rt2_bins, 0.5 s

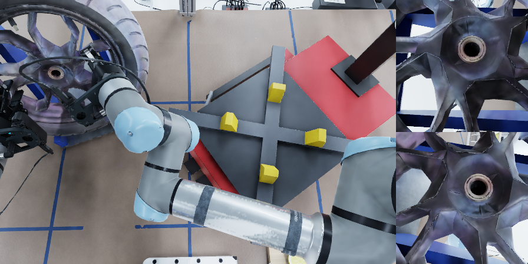R 602 222 259, 79 49 -37, 26 28 92, 32. L 528 415 239, 94 12 -31, -29 -16 -94, 32. Camera 211 -19 794, 33 -2 -94, -3 -100 1

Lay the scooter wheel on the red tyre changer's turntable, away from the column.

0 133 131 126 128 128 128 162 133 129 126 128 128 128 164
